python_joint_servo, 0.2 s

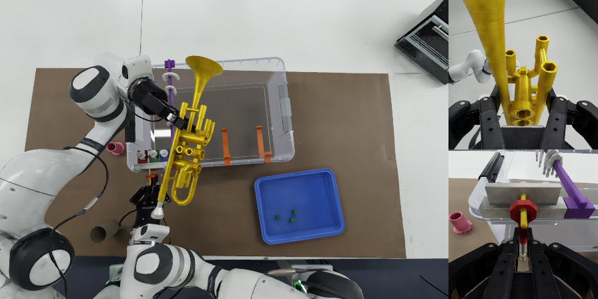R joints 38 38 37 -92 -97 110 115, 449 241 152, 89 6 -45, 8 -100 1, 12. L joints 12 50 -40 -63 -70 68 21, 573 86 410, -61 -75 26, 1 32 95, 57. Camera 460 4 891, 13 -1 -99, 1 -100 1
right.servo_j([0.670, 0.660, 0.641, -1.610, -1.691, 1.925, 2.014])
right.gripper.move(0.012)
left.servo_j([0.209, 0.881, -0.694, -1.091, -1.225, 1.186, 0.362])
left.gripper.move(0.057)

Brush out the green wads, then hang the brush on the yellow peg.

right.servo_j([0.673, 0.659, 0.644, -1.615, -1.693, 1.925, 2.016])
right.gripper.move(0.032)
left.gripper.move(0.016)
